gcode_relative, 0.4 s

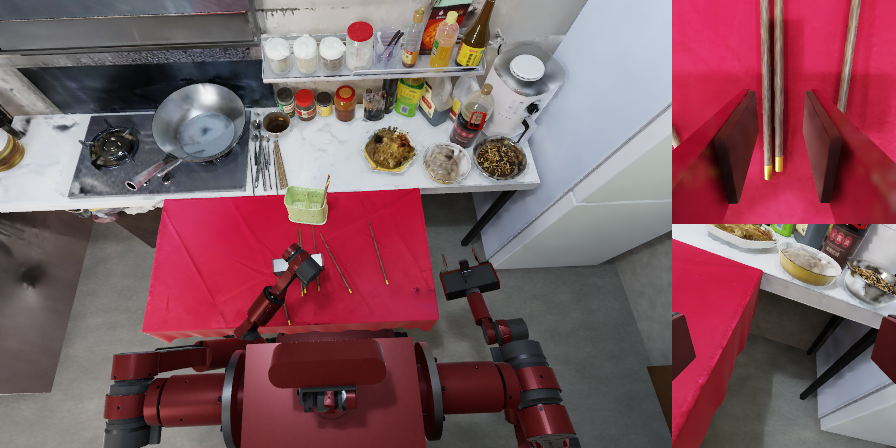R 386 -423 131, 92 0 -40, 13 -95 28, 92. L 379 100 55, 11 -1 -99, 8 -100 1, 24. Camera 18 -21 1273, 40 0 -92, -4 -100 -2

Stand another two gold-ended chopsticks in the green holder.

T2 G91 G1 X-2.0 Y0.9 Z-14.5 A0.0 B0.0 C0.0 S24.5
